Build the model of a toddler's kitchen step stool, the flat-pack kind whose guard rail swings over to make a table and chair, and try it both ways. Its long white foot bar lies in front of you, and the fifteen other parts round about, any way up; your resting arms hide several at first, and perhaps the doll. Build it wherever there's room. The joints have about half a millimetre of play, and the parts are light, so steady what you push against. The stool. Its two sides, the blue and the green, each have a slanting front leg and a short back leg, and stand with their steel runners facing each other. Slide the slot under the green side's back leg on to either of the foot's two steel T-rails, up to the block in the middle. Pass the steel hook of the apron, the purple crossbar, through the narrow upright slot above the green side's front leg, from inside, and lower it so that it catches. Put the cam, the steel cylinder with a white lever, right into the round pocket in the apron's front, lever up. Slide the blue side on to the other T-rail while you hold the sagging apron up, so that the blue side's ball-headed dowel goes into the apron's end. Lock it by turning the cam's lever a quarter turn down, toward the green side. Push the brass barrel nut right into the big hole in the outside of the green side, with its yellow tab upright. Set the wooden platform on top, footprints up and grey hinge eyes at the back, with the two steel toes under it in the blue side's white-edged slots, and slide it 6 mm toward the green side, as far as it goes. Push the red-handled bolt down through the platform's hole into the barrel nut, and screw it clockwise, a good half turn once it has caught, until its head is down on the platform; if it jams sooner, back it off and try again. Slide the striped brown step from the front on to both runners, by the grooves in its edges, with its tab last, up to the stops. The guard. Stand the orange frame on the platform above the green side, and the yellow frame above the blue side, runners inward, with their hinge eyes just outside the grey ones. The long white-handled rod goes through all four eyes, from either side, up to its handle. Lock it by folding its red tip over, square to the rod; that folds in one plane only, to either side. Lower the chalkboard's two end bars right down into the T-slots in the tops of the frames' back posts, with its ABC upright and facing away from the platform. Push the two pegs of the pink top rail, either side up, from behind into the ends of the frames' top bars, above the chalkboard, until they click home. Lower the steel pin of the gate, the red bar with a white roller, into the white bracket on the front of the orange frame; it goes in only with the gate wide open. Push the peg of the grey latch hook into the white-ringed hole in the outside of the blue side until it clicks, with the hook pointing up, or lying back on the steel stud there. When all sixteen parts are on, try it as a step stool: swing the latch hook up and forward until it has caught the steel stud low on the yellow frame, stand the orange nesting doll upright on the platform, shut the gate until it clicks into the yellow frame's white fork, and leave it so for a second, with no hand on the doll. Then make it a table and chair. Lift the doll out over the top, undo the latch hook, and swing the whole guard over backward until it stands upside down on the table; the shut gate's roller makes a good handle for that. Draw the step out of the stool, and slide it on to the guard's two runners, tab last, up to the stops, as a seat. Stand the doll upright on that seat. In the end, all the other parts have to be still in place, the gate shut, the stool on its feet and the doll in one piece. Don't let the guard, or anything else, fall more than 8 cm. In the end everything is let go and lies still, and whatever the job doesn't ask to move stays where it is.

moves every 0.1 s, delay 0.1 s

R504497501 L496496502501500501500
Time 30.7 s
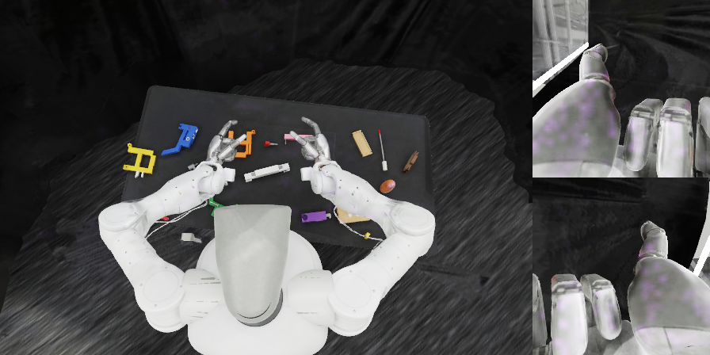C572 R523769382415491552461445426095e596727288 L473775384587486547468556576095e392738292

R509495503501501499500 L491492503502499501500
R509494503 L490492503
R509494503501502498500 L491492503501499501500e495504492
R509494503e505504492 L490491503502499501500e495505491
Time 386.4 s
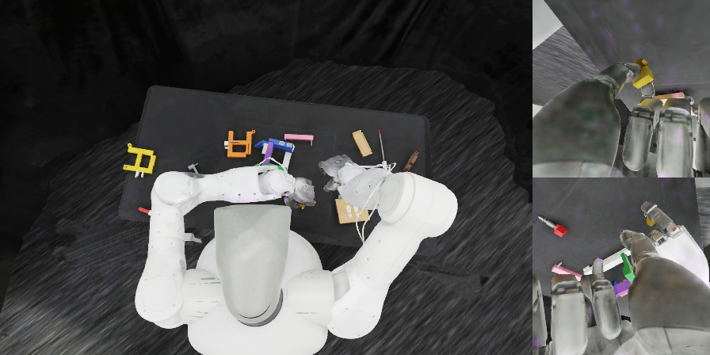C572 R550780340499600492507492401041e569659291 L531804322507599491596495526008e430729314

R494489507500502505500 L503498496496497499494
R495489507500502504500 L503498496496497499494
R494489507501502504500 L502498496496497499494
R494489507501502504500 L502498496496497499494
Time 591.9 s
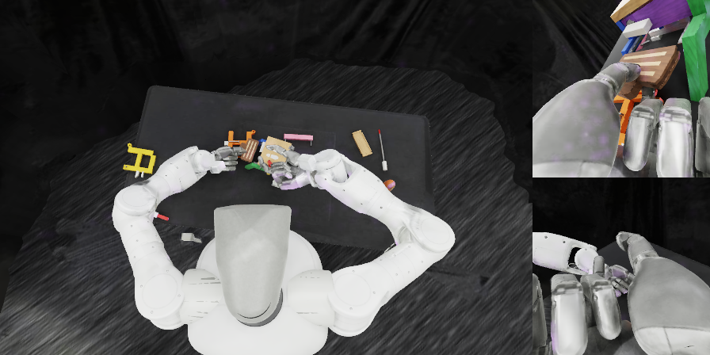C572 R496746352420478556557446562032e602724281 L475808378598505519496600496010e403732303

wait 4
L500500499
L500501498
hold
hold
hold
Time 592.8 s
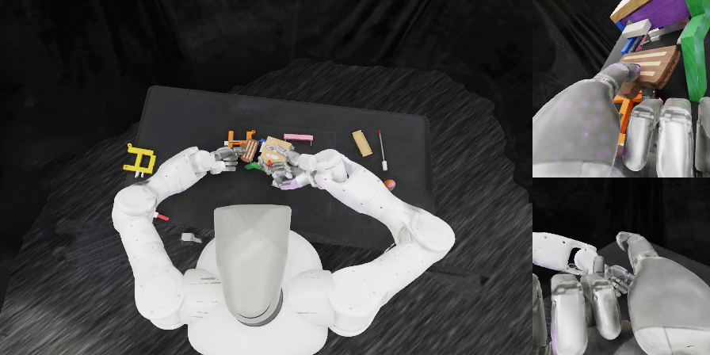C572 R496746352420478556557446562032e602724281 L475808378598505520496600496010e403732303

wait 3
L501500500
L502500500
L503500499
L504500499
L504500499
L504500499e503495504
L504500499e503494504
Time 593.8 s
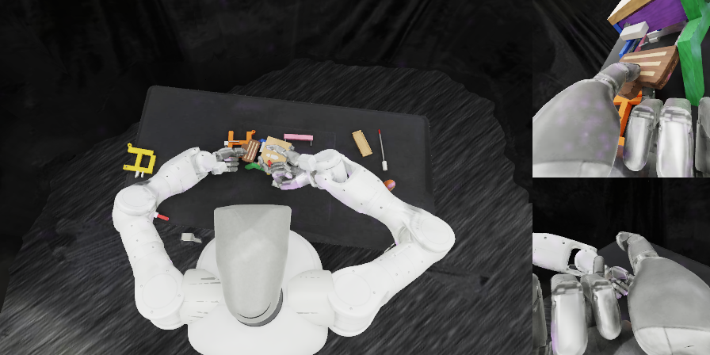C572 R496746352420478556557446562032e602724281 L476808377598505520496600496010e403732304

L505499499
L504499499
L503499499
hold
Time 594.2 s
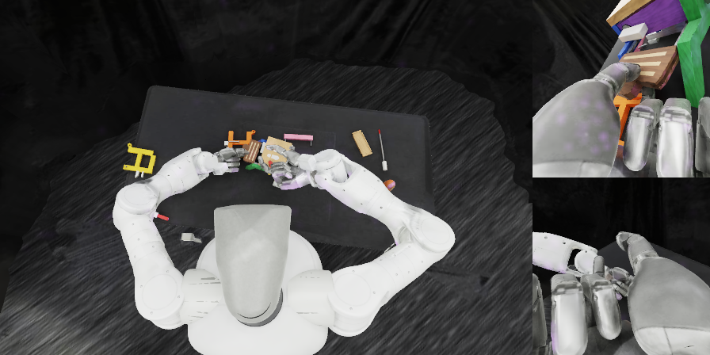C572 R496746352420478556557446562032e602724281 L478808377598505520496600496010e404731305

hold
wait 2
L498500501499499500493
L497500501
L498500501
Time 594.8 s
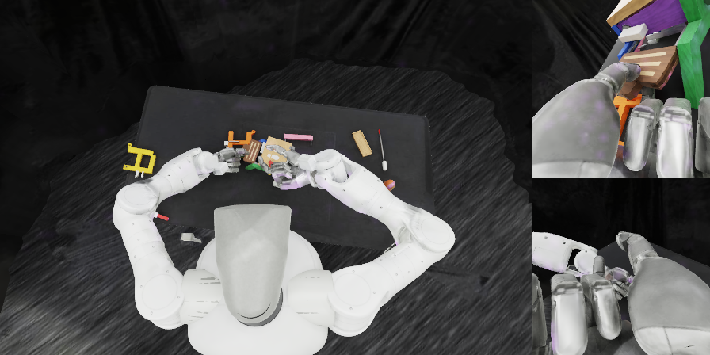C572 R496746352420478556557446562032e602724281 L478808377598505520496600496010e404730305

L497500501
L497499501
L496499501
L496500501499499500493
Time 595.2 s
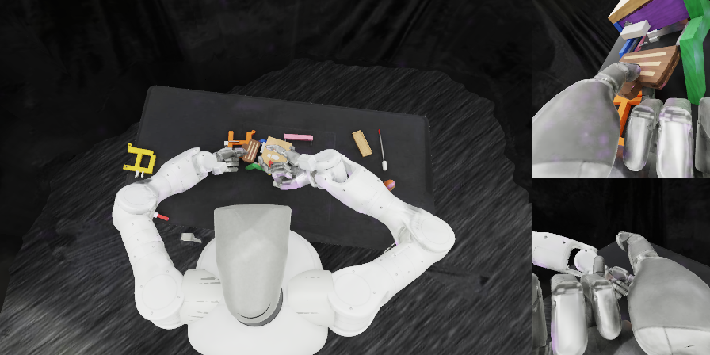C572 R496746352420478556557446562032e602724281 L476808378598505520496600495010e403730304

L498500500
L498500500
L497499501e502495503
L498499501e502495503
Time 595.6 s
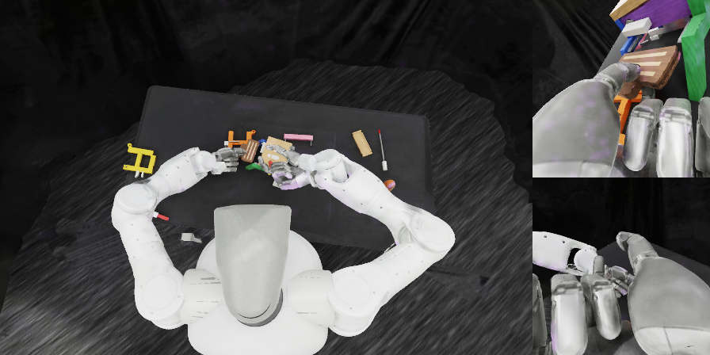C572 R496746352420478556557446562032e602724281 L475808378598505521496600494010e403730304

hold
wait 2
L501500500
L502500500
L502500499
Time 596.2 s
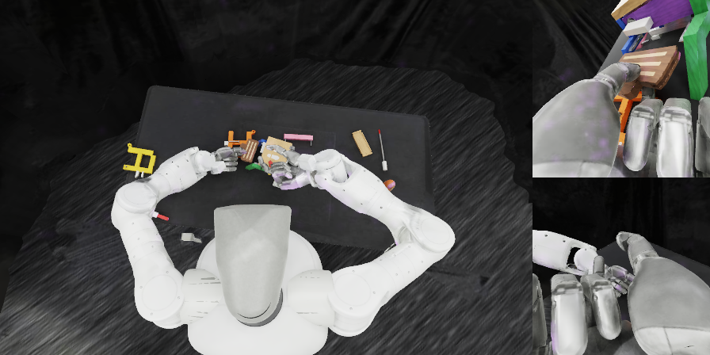C572 R496746352420478556557446562032e602724281 L475808378598505521496600494010e403729305

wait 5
L501500500
hold
L502500499
L503500499
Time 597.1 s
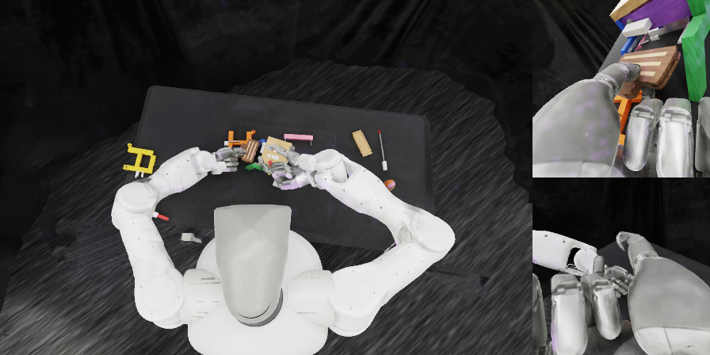C572 R496746352420478556557446562032e602724281 L476808378598505521496600494010e404729305

L504500499
L504499499
L504499499
L504500499
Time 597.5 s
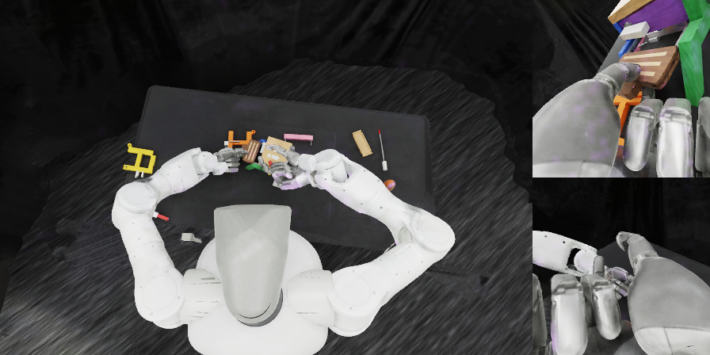C572 R496746352420478556557446562032e602724281 L477808377598505521496600494010e404729305

L504500499
L504500499
L503500499
L502500500
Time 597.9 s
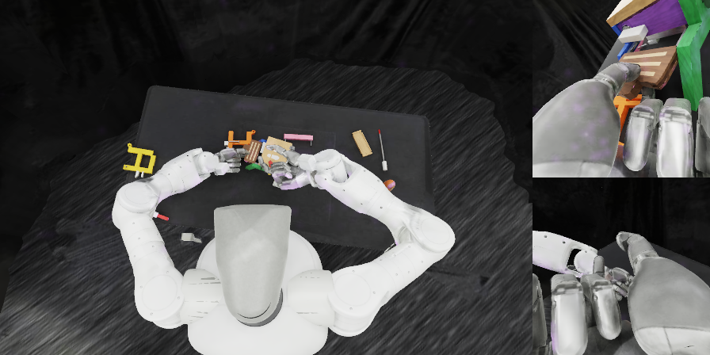C572 R496746352420478556557446562032e602724281 L478808377598505521496600494009e404729305

Le503496503
Le502496503
hold
hold
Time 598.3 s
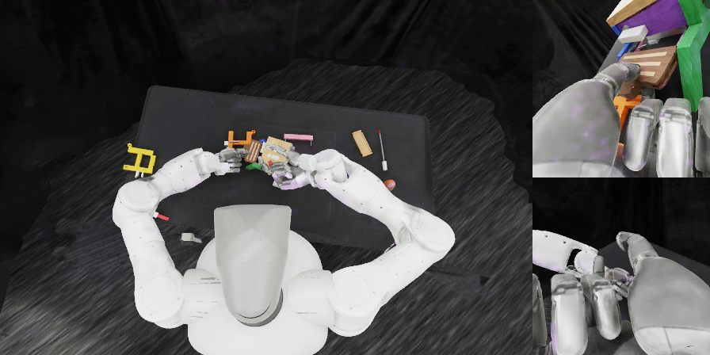C572 R496746352420478556557446562032e602724281 L479808377598505521496600494009e405728306

hold
hold
L502500499
L503500499
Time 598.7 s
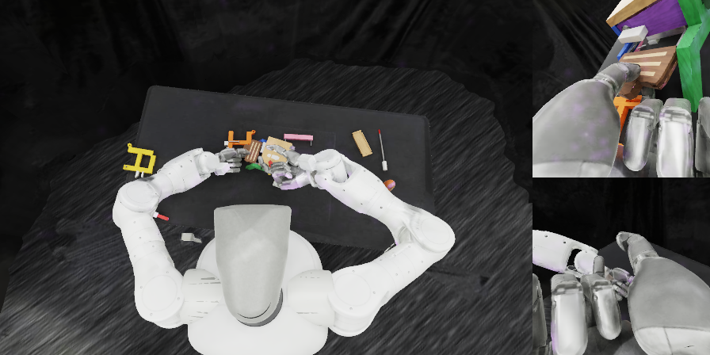C572 R496746352420478556557446562032e602724281 L479808377598505521496600494009e405728306

L505500498
L506500499
L505500499
L504500499
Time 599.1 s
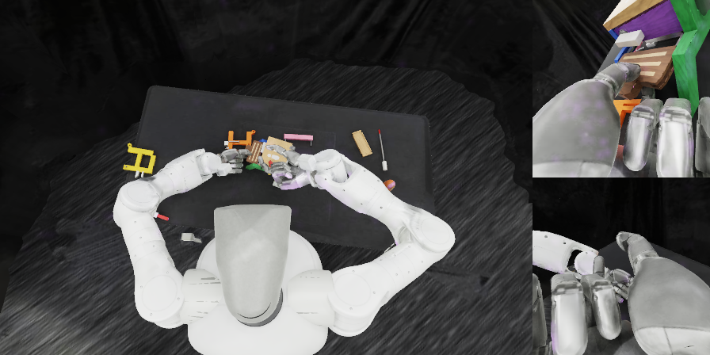C572 R496746352420478556557446562032e602724281 L481808376598505521496600494009e405728306

L504500499
L504500499
L503500499
L503500500
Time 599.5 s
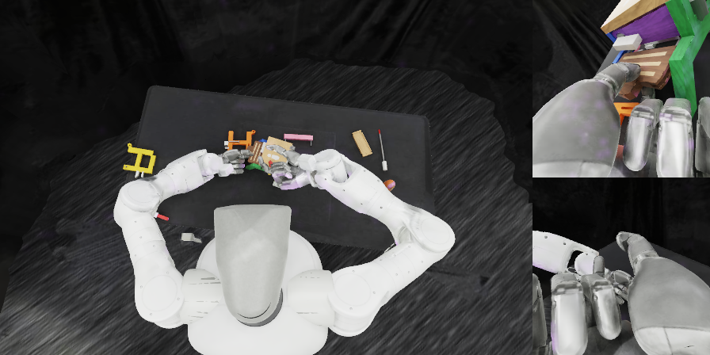C572 R496746352420478556557446562032e602724281 L482808375598505521496600494009e406728306

L504500500
L504500499
L503500499
L503500499
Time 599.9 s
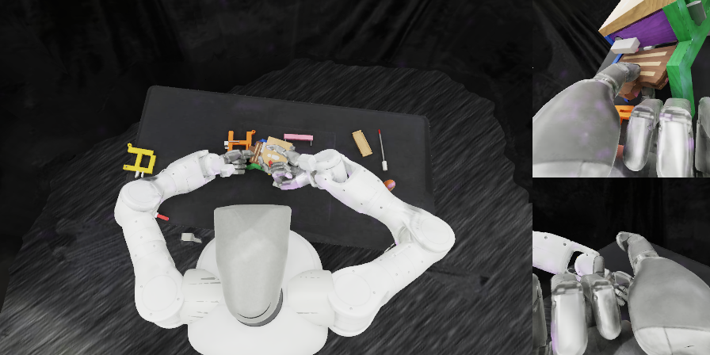C572 R496746352420478556557446562032e602724281 L483808375598505521496600494009e406728307

L504500499
L504500499
L504500499
L503500500
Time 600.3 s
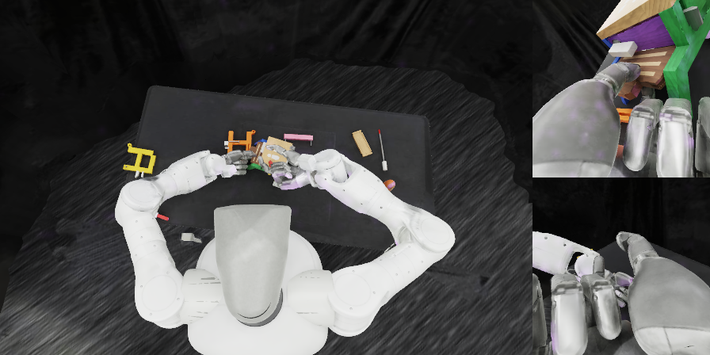C572 R496746352420478556557446562032e602724281 L485808374598505521496600494009e406728307

L503500500
hold
hold
hold
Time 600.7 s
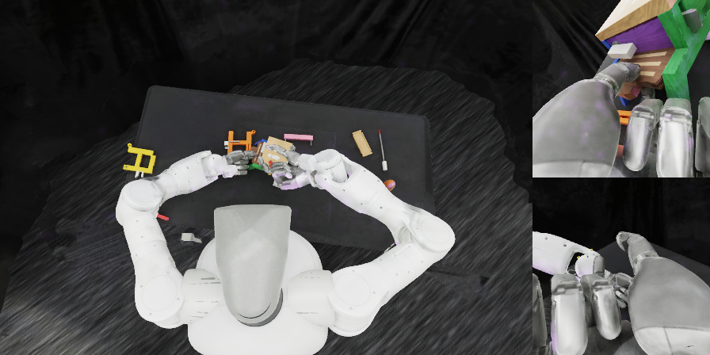C572 R496746352420478556557446562032e602724281 L486808374598505521496600494009e407728307

hold
L500500500500500500514
L500500500500500500509
L500500500500500500505
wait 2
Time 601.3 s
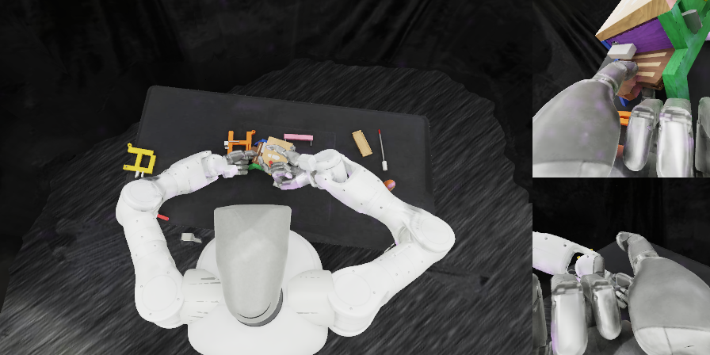C572 R496746352420478556557446562032e602724281 L486808374598505521496600494015e407728307

hold
L499499499500500500519
L498499497500500500519
L497499497500500501510
L497500497
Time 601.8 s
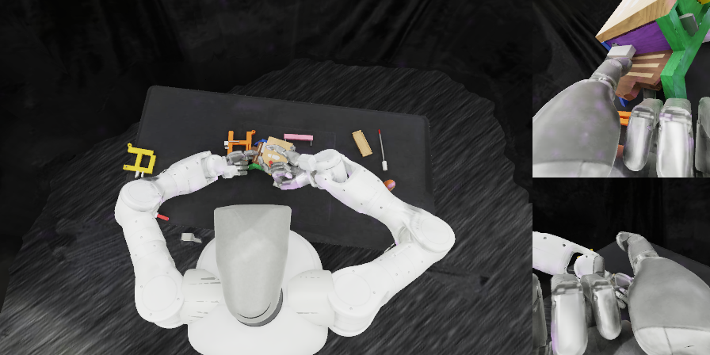C572 R496746352420478556557446562032e602724281 L486808374598505521496600494031e406728307

L498500499
hold
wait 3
L496500499
L493499498
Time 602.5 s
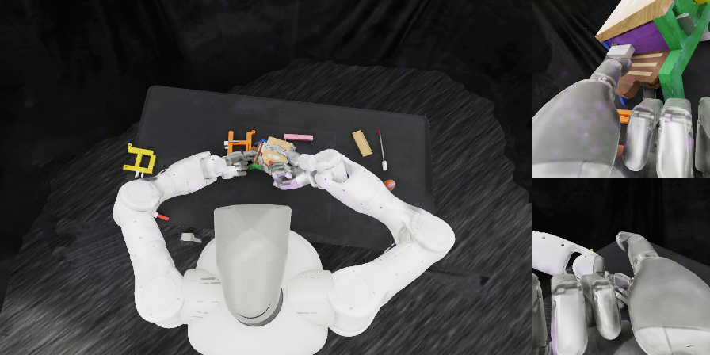C572 R496746352420478556557446562032e602724281 L485808373598506521495600494031e405727306

L489499497
L487499497
L486499497
L491499497
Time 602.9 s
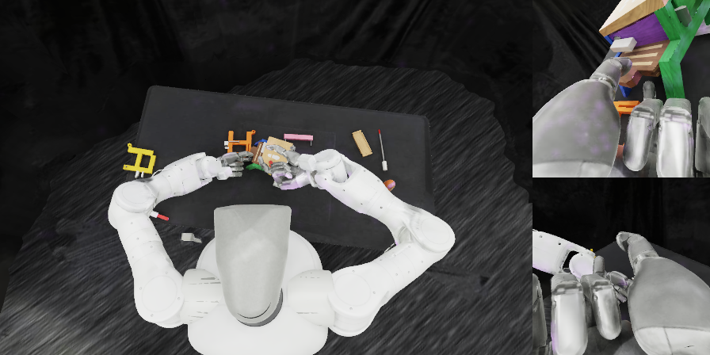C572 R496746352420478556557446562032e602724281 L480807372598506521495600494031e402726305

L491498499502502501500
L488496500504504503500
L490497500503503503500
L495496502506506505500
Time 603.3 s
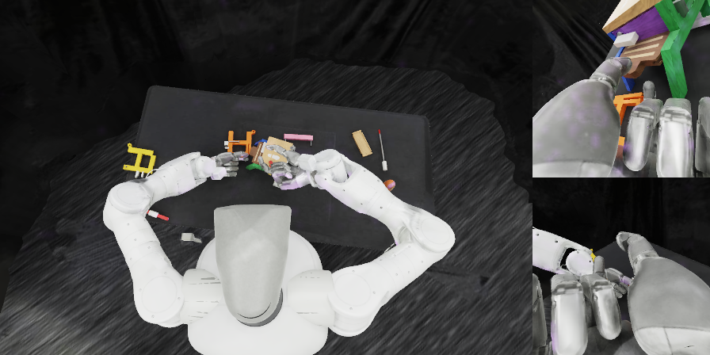C572 R496746352420478556557446562032e602724281 L476806372598508518492600498031e400724304

L496494505510509508500
L496493507511510509500
L497494507511511509500
L497495507512511510500
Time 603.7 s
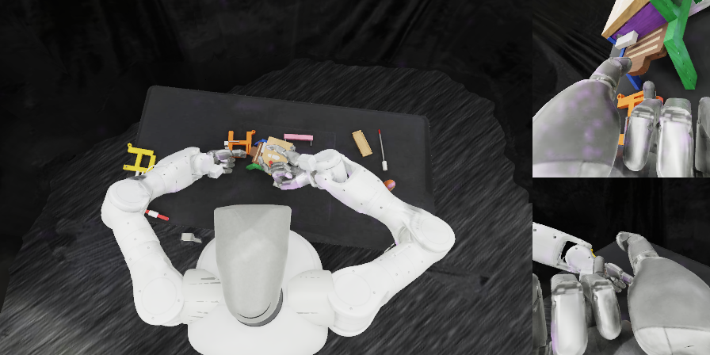C572 R496746352420478556557446562032e602724281 L474804374598517507482597514031e401721305

L497496507512511510500
L497497508511511509500
L497497507511511509500
L497497507512511510500
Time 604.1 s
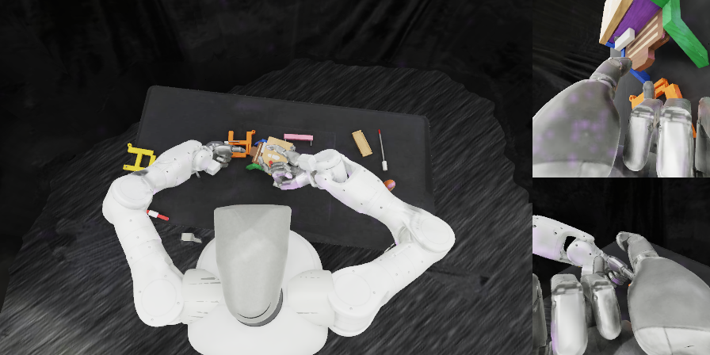C572 R496746352420478556557446562032e602724281 L472803377595531495472590534031e404718308

L497497507512511510500
L498498507511511509500
L498499507511511509500
L497500507512511510500
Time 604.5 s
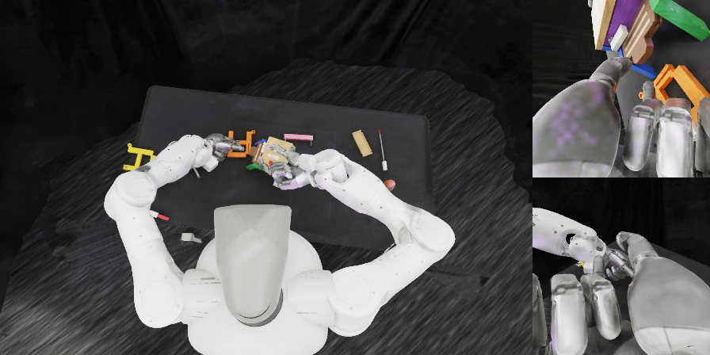C572 R496746352420478556557446562032e602724281 L471802380588546487468577554031e407715309

L497500507512511510500
L497501507511510509500
L497501507511510509500
L497501507512511510505
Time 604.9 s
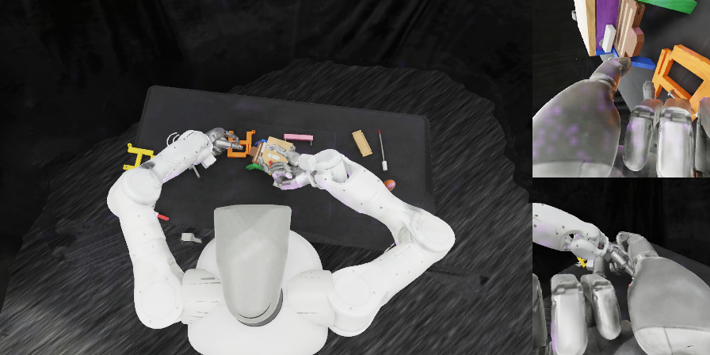C572 R496746352420478556557446562032e602724281 L469802383578560483468562572031e410713311

L497502507512511510505
L497503507511511510500
L497503507511511510500
L498503507511511509500
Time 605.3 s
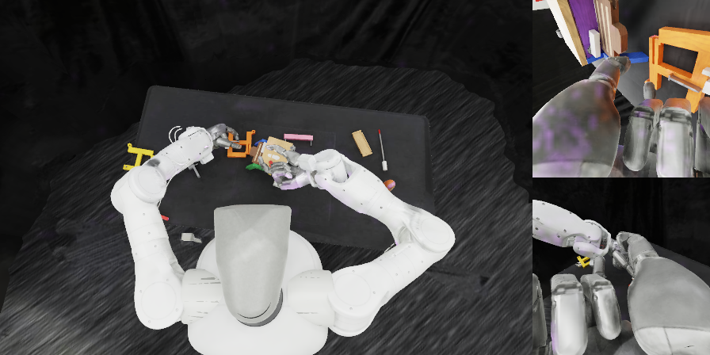C572 R496746352420478556557446562032e602724281 L468803386566574484474543586035e413711312

L498503506511510509500
L499502504507506506500
L499502504506505505500
L498504504507507506500
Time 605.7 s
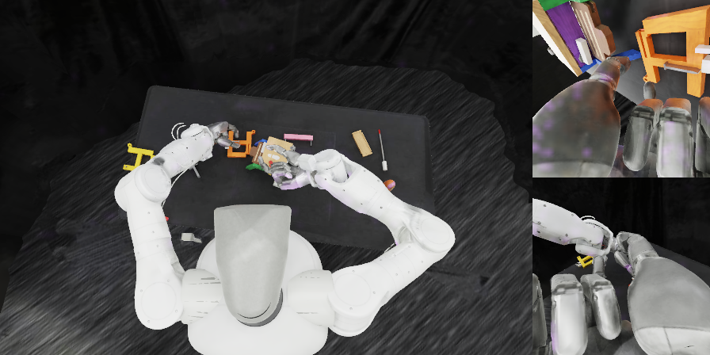C572 R496746352420478556557446562032e602724281 L467804389555582487481528594035e416711313

L498504504507507506500
L499502502504504503500
L500502502503504503500
L499503502504505504500
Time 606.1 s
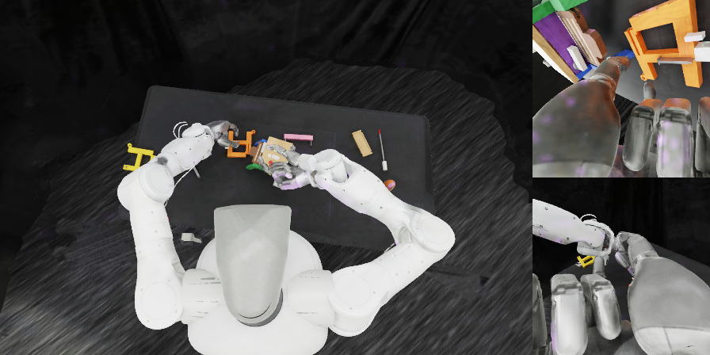C572 R496746352420478556557446562032e602724281 L466805390549587490487519597035e418711314

L499503502505504504500
L499503503505504504500
L500503502504504503500
L500503502503504503500
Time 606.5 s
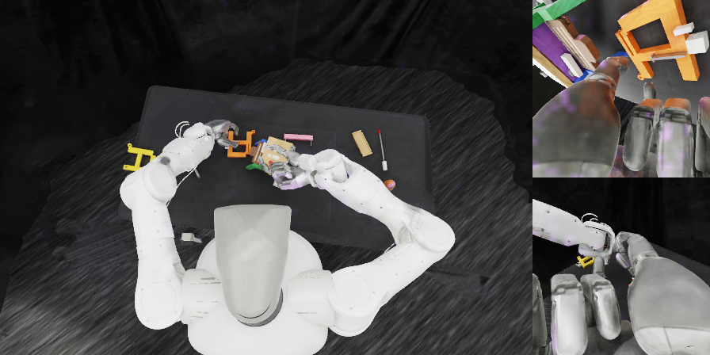C572 R496746352420478556557446562032e602724281 L466806392543590493492511599035e420711314

L499503502503503503500
L499503501504503503500
L499504501503503503500
L500504502503504503500
